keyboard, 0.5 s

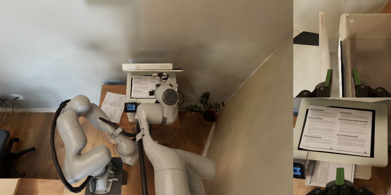R 78 845 501, -7 82 57, 99 -1 14, 0. L 52 1138 398, 49 6 87, -1 100 -7, 36. Camera 1348, 1 88 48, 100 -1 0

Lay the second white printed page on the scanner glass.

L> x1
